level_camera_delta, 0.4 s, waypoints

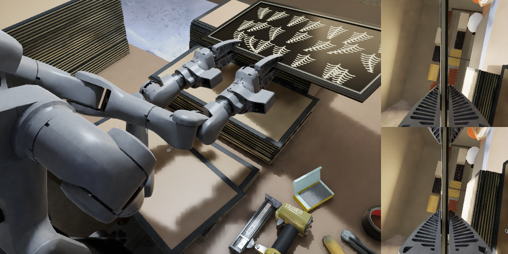R 159 583 921, 78 -13 61, 21 98 -6, 16. L 261 553 790, 69 -11 72, 22 97 -6, 15. Camera 921, 0 73 68, 100 0 0

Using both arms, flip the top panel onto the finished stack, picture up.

R497480534512490519484 L510511543512490520485
